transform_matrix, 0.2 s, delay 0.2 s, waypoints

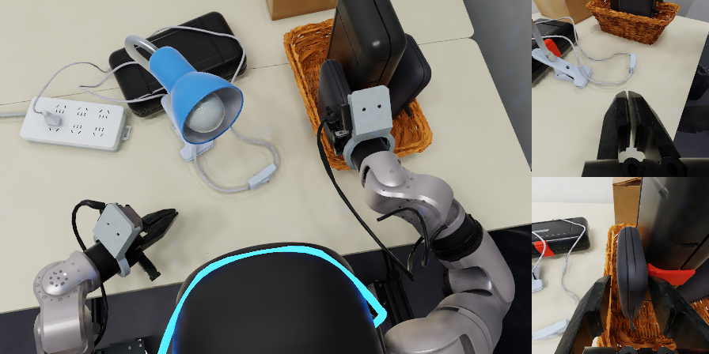R 358 -147 144, 91 9 -41, 11 -99 2, 41. L 230 135 107, 56 -73 -40, -79 -61 1, 4. Camera 72 10 689, 33 -4 -94, -12 -99 0
right matrix: 0.405 0.113 0.908 0.358 0.065 -0.993 0.094 -0.147 0.912 0.021 -0.409 0.144; gripper: 0.041
left matrix: 0.254 -0.789 0.559 0.230 -0.305 -0.614 -0.728 0.135 0.918 0.014 -0.397 0.107; gripper: 0.004

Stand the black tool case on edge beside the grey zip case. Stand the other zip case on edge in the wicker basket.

right matrix: 0.406 0.109 0.907 0.318 0.068 -0.994 0.089 -0.153 0.911 0.026 -0.411 0.165; gripper: 0.042
left matrix: 0.254 -0.786 0.563 0.231 -0.305 -0.618 -0.725 0.136 0.918 0.013 -0.397 0.107; gripper: 0.003
